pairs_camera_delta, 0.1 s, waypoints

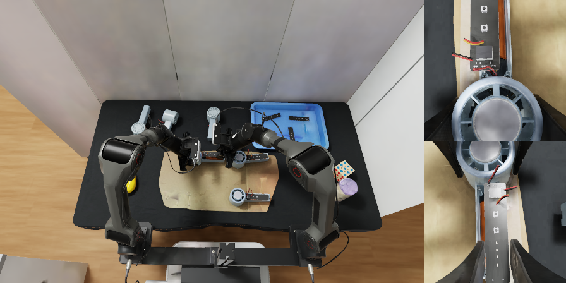R 28 49 1046, -50 37 79, 4 -90 44, 20. L -71 66 1071, 51 40 76, -4 89 -45, 59. Camera 1013, 0 -46 -89

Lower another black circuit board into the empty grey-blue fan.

R: position x=-2 y=+8 z=+1 rotation rx=-0.4 ry=-0.7 rz=-0.5 grip=-6 | L: position x=+0 y=+1 z=+2 rotation rx=+0.0 ry=-0.1 rz=+0.7 grip=-41
